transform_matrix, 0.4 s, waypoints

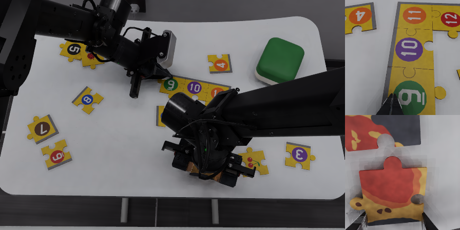R 184 -65 17, -3 1 -100, -32 -95 0, 50. L 411 10 12, -8 -77 -63, -99 14 -5, 0. Camera -12 10 711, 42 -2 -91, 0 -100 2
right matrix: 0.945 -0.325 -0.034 0.184 -0.325 -0.946 0.008 -0.065 -0.035 0.004 -0.999 0.017; gripper: 0.050
left matrix: -0.129 -0.988 -0.080 0.411 -0.621 0.143 -0.771 0.010 0.774 -0.050 -0.632 0.012; gripper: 0.000

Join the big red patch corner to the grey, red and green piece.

right matrix: 0.945 -0.326 -0.040 0.184 -0.325 -0.945 0.015 -0.063 -0.043 -0.001 -0.999 0.015; gripper: 0.044
left matrix: -0.102 -0.991 -0.091 0.404 -0.662 0.136 -0.737 0.016 0.743 -0.016 -0.669 0.000
